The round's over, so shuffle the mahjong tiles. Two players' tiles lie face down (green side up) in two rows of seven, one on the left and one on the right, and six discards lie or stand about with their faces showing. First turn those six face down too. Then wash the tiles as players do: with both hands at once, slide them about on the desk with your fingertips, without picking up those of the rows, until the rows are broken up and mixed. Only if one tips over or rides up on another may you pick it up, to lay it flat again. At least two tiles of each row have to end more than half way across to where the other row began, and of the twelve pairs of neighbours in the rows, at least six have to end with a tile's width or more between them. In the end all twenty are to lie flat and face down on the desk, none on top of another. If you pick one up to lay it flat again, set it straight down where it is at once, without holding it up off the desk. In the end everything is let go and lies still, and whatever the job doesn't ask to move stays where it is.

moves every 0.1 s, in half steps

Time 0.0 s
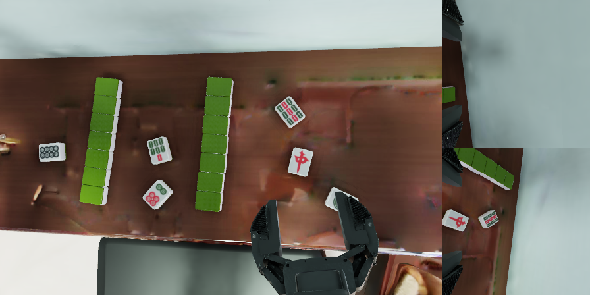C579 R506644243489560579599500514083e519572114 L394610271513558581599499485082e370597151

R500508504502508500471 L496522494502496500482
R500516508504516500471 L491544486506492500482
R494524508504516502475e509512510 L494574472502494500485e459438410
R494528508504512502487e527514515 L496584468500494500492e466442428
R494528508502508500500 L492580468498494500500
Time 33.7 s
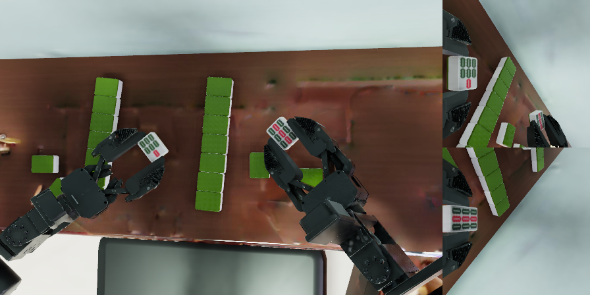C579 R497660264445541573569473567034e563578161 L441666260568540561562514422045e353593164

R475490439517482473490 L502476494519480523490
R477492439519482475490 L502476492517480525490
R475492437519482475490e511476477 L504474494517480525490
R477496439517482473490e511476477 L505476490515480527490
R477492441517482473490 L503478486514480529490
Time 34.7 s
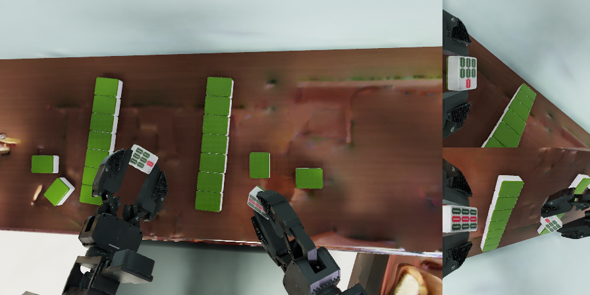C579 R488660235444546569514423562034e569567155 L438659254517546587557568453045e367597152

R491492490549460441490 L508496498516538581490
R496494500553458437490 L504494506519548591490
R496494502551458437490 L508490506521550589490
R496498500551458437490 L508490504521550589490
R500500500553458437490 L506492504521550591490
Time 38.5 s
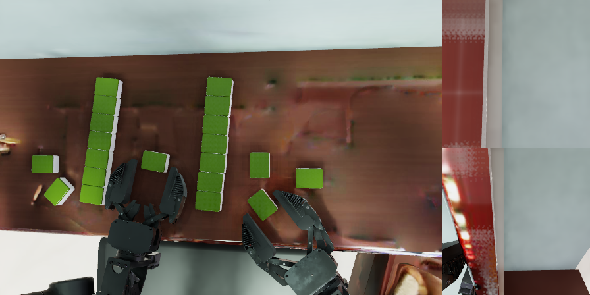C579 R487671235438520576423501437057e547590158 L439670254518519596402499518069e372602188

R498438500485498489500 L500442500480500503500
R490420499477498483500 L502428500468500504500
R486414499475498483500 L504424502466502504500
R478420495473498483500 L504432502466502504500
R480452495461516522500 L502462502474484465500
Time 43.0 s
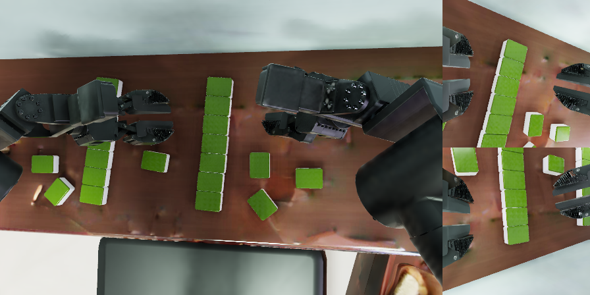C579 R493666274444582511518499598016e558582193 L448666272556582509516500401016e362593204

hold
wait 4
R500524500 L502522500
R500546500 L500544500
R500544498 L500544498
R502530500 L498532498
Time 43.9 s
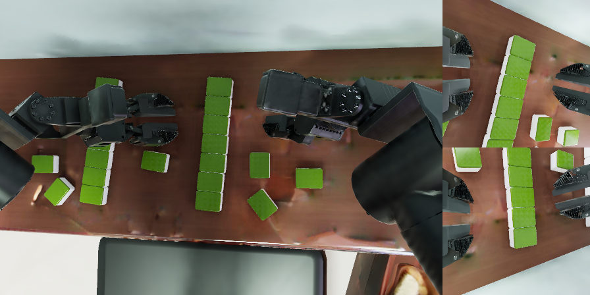C579 R492673274444582511518500598016e555584193 L448673272556582509516499401016e363594203

R503514490 L501514486
R505504474 L501504474
R501500452 L498502454
R499498440 L493502442
R486498433 L485504439
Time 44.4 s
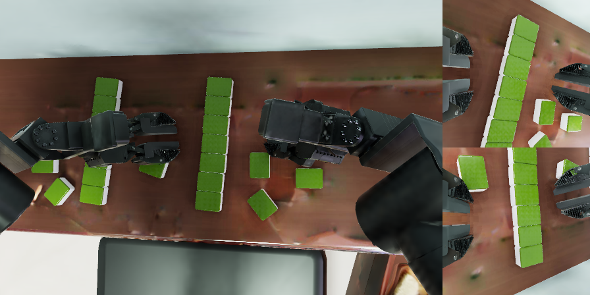C579 R493675264445582511519499598016e558583187 L448674262557582509516500401016e360595197

R478498435 L477502443
R465498440 L464502456
R457498446 L456502464
R446496459 L447502481
R438498465 L443500489
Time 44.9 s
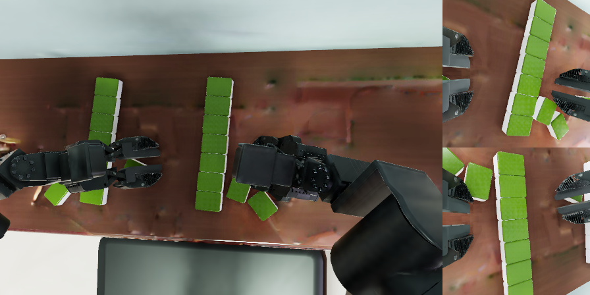C579 R483675252445583511519499598016e559583180 L438674253557582508516499401016e351592189

R431496476 L440500499
R429496482 L438500503
R427496488 L438502505
R427496490e460532502 L436502503
R427496490 L434502504
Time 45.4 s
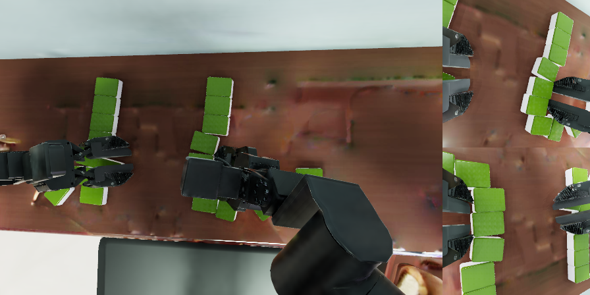C579 R466675248445583511519499598016e551590180 L424674253557582509515500401016e342586186

R429496490 L434504504
R431496492 L432504504
R430496494 L432504502
R428496500 L432502510
R430498508 L433504516
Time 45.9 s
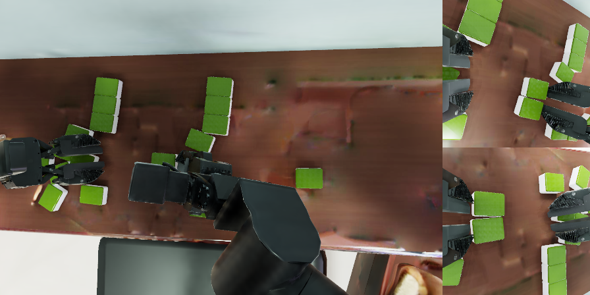C579 R448674247444582511518500598016e540597184 L410673255557582509515500401016e337580184

R443500527 L437504529
R450500541 L442504539
R469500556 L457502554
R481500563 L471500562
R502500568 L495498564
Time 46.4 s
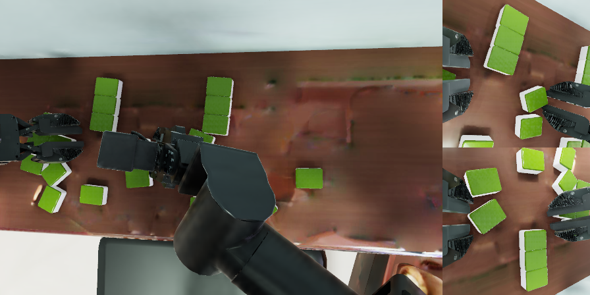C579 R439674258444582510518500598016e530599194 L400674266556582508516499401016e338580189

R512500567 L505498562
R532500564 L523498551
R541498558 L532498544
R558500543 L544498528
R568500528 L551498517
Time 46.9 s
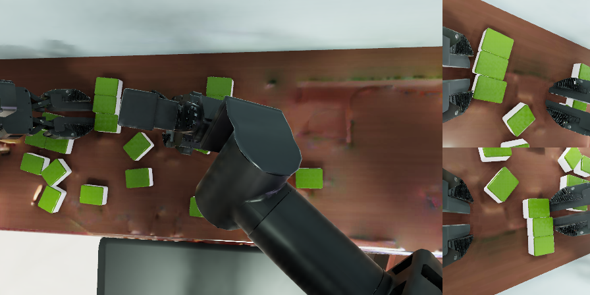C579 R448674271444582510518500598016e532596200 L406674276556582509516499401016e345585197

R571502516 L558498507
R571500508 L562496503
R572502502 L560496499
R570500502 L560498497
R570500500 L562498499
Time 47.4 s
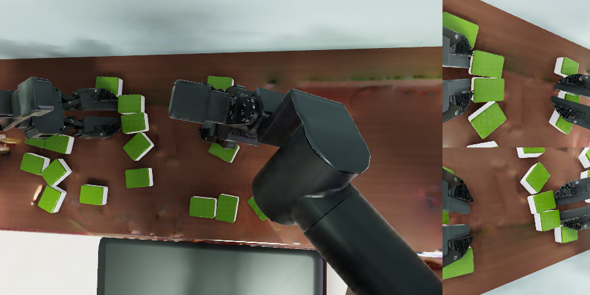C579 R465674272444582511518500598016e542592197 L421674275556582508516499401016e351589199

R570500498 L564496499
R570500498 L564496499
R570502496 L564498499
R569502488 L564498495
R569502480 L564496493
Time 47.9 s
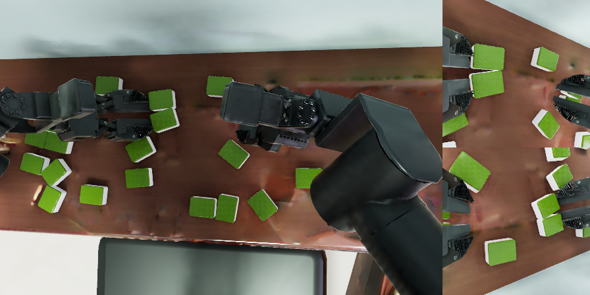C579 R482674271444582511518499598016e552588192 L437674274556582509516499401016e358593201

R558502463e532484458 L557496485
R544500456e530486454 L547496481
R522500467 L527500485
R513498473 L517500485
R506496470 L511500485
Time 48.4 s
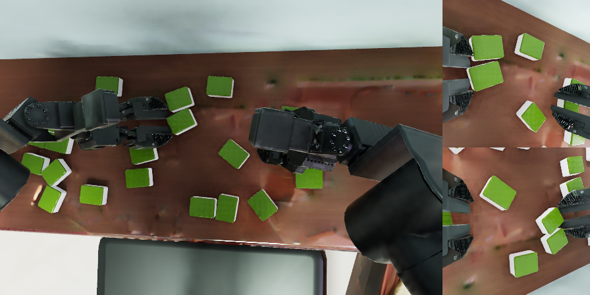C579 R490674262444582511518500598016e558584185 L445674270556582509516500401016e362595201

R506498466 L511500483
R505498474 L509500485
R503498484 L506500492
R501498488 L504500494
R501498488 L502500494
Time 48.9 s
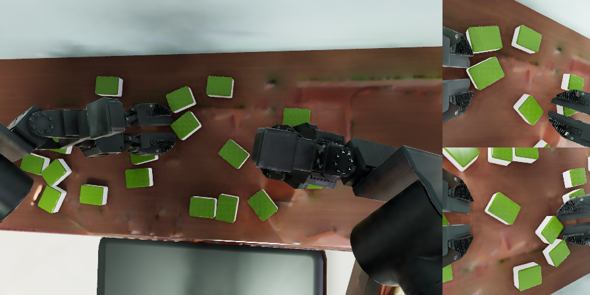C579 R491674256444582511518500598016e560583181 L447674268556582509516499401016e362595199

R499498486 L502500492
R499498488 L500502494
R499498488 L498502494
R501498488 L496502494
R502498492 L496502496
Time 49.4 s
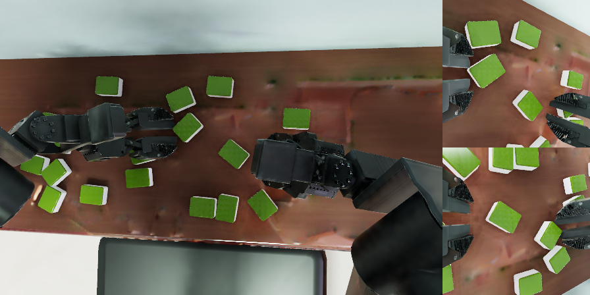C579 R490674253444582511518500598016e561581179 L447674266557582508516499401016e362596198

hold
hold
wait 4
R512500493 L504500496
R523500487 L507498490
R537500472 L513500475
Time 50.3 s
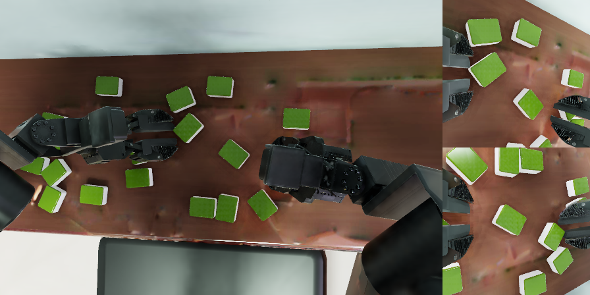C579 R494674251444582511519499598016e563579177 L448674265556582509516500401016e361596197

R542500458 L514500467
R537502444 L510502457
R527502438 L504502454
R510502433 L497502450
R502502430 L493502448
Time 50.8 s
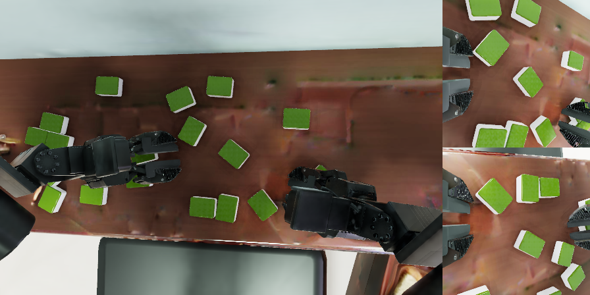C579 R501674237444582512519499598016e570570170 L449674254556582509516500401016e358596190

R486500431 L481500447
R476500433 L473500445
R457500448 L463502448
R448500461 L457500448
R433498478 L452502459
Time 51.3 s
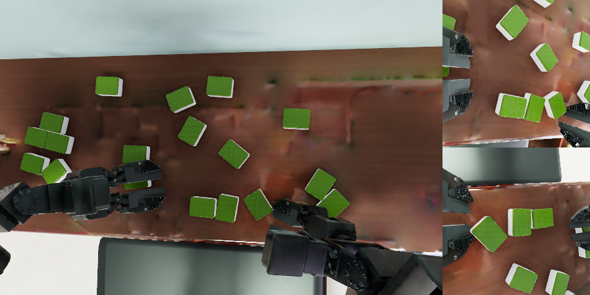C579 R492674225445583511519499598016e570568166 L440674241556582509516500401016e349592181

R429498490 L452502467
R426496502 L453500475
R428498506 L453500479
R428498510 L453500481
R428496510 L453500483
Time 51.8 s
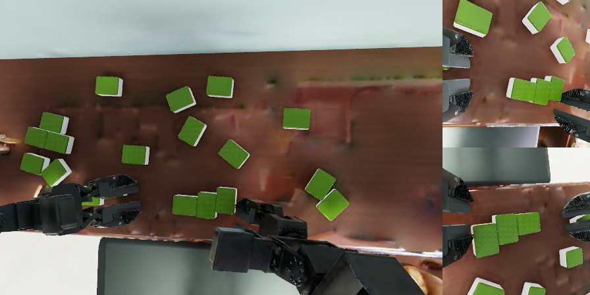C579 R476675226445583511519499598016e562579166 L428674235556582509516500401016e340584175

R429496512e454550504 L451500485
R427496512e450550509 L451500485
R429496514 L451502487
R431498516 L451502489
R435500522 L448502493
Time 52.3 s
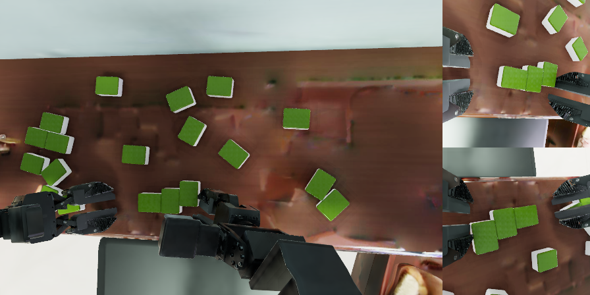C579 R459674230444582511519499598016e551590169 L417673232557582509515500401016e333576172

R437500525 L448502497
R444500535 L452504505
R446500541 L456504508
R459502550 L465502516
R465502556 L469500520
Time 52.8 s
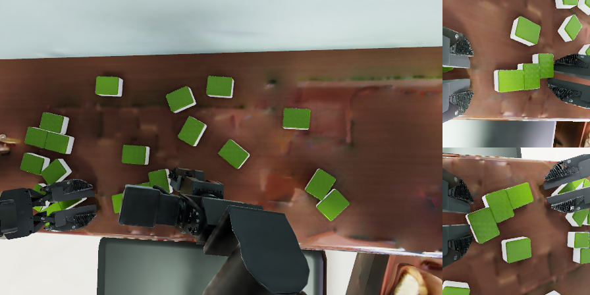C579 R446674240444582511519500598016e539598179 L406674234556582509516500401016e329571172

R475502563 L478500529
R481500565 L482500535
R490502567 L492498540
R494502566 L498498544
R504500568 L505498548
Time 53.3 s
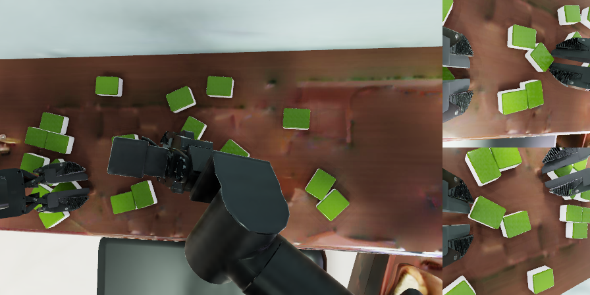C579 R443674256444582511518500598016e533599190 L403674243556582509516500401016e331574176

R510500570 L509500548
R522500567 L519498553
R529500561 L527498557
R545500546 L539498556
R556502531 L547498554
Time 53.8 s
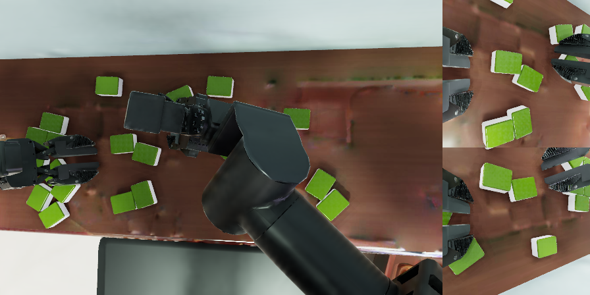C579 R450674270444582511518499598016e533597198 L409674255556582509516500401016e337581183

R565504513 L555498545
R566502502 L558496541
R556502493 L552498527
R544500492 L541498520
R514474493 L514474507
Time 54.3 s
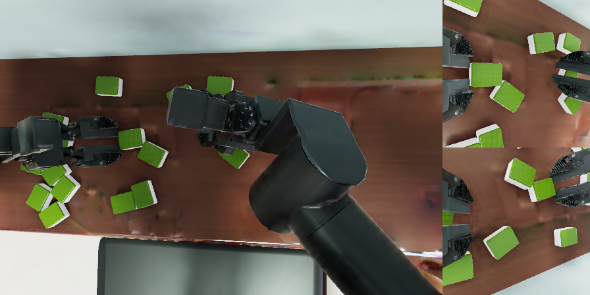C579 R463673270445582511519500598016e541594194 L420673262556582509516500401016e344587188

R494448500 L496446498
R486434499502508506540 L490438499504490494540
R498436496503520512540 L492444494503480490540
R520436469503524512540 L477440475501476488540
R533426452505522512540 L460428466501476488540
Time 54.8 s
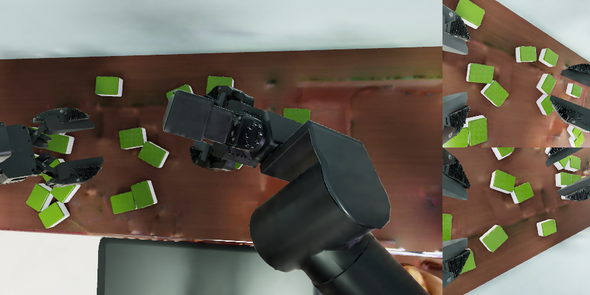C579 R465658266441578520532500595059e546593185 L417657260560578519530501404059e337581180

R539440444505520510529 L452444461501480490528
R537458446505518510518e523486401 L454460460504482492518
R535468446502516508507e515484405 L456470460502484492507
R537474448502516508500 L456474458502486492500
R535478450502514508500 L456480462502486494500
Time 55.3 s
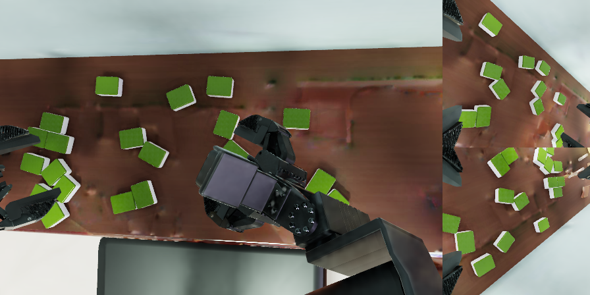C579 R474648253439572532546500589083e553588162 L405647251562572531544501410083e329568163

R532484456502512506500 L460486464502488496500
R526486465502510504500 L468490472502490496500
R520490471502508504500 L475492477500490494500
R517494477502508504500 L479492483502490496500
R513496481502508502500 L485494487502492496500
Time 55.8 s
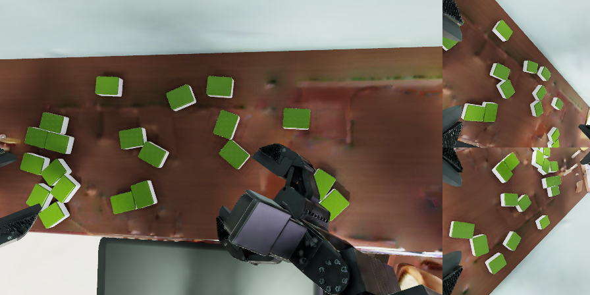C579 R480645246439570539554500584083e554581147 L399645245562569537551501414083e329562152

R509496485502506502500 L487496489502494496500
R507496488500506504500 L487496491500494498500
R507496490500506502500 L487498491500494498500
R507496490502504502500 L492496492
R505496490502504502500 L492498492502496498500
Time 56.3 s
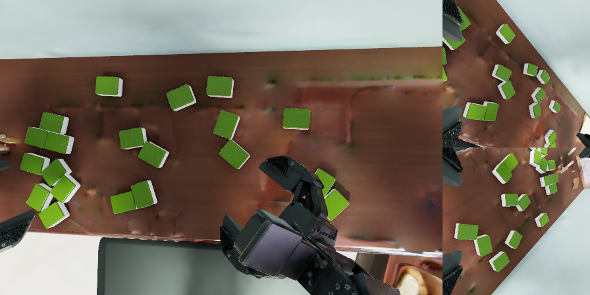C579 R482644243440568542557500582083e553578141 L396644243562567541555500416083e330560146

R508500492 L492498494502496498500
R504498496 L494500496
L496500500
hold
hold
